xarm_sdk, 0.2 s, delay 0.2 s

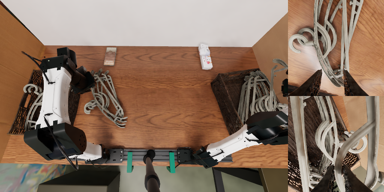R 273 -611 255, -1 -37 -93, -29 -89 36, 10. L 328 301 196, 12 -11 -99, 52 -84 16, 31. Camera 61 31 791, 36 1 -93, 1 -100 -1
right.set_servo_cartesian([273.0, -611.3, 255.3, 159.1, -5.6, -15.6])
right.set_gripper_position(99)
left.set_servo_cartesian([327.9, 301.0, 196.1, 170.7, -2.6, 32.0])
left.set_gripper_position(296)

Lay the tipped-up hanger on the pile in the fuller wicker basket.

right.set_servo_cartesian([277.9, -614.8, 233.8, 161.5, -4.5, -15.9])
right.set_gripper_position(0)
left.set_servo_cartesian([329.0, 317.4, 177.8, 173.5, 0.3, 36.4])
left.set_gripper_position(308)
